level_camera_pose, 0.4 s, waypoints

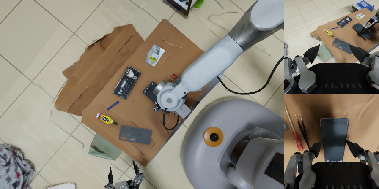R 100 941 30, 1 100 -1, -67 0 -74, 77. L -83 804 -233, -23 68 69, 95 0 32, 92. Camera 966, 0 100 6, 100 0 0
R525735257501600499433500426077 L479701192477568569595500532092

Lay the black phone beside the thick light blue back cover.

R524730257500600499433500426064
